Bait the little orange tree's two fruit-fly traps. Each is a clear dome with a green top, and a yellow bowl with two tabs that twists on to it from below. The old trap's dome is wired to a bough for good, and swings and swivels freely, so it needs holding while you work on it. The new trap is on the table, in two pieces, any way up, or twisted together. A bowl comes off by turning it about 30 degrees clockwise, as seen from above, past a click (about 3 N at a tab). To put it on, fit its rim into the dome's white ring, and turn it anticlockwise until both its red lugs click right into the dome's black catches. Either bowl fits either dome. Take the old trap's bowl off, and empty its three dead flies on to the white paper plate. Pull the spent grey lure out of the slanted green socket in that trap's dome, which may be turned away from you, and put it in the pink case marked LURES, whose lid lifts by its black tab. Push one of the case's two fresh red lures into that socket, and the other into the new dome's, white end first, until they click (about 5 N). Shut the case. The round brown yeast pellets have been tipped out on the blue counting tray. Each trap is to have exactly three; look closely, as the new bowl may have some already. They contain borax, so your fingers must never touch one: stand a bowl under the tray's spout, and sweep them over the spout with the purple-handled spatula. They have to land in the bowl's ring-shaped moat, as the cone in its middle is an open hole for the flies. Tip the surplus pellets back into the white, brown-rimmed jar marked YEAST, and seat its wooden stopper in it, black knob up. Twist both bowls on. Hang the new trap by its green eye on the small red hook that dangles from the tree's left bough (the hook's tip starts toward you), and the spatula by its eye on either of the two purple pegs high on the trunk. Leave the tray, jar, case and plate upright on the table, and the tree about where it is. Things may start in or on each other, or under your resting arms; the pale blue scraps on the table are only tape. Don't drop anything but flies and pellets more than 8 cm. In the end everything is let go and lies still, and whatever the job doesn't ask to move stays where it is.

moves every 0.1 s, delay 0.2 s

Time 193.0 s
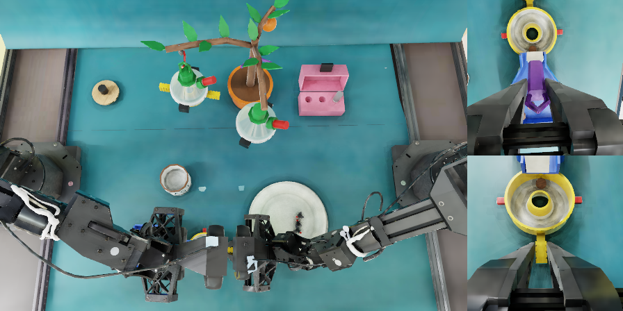C575 R496694250428569502502499600012 L474667248517599499496499400018

L479475503499501498490
L466484503
L455494503
L451499503500502499490
L451500503
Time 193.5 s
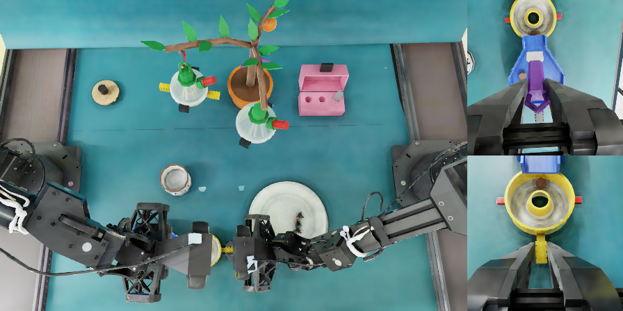C575 R496694250428569502502499600012 L464660249517598499495499400018

L459504503
L466508504500501499490
L476508504
L483508503500501501490
L491505502
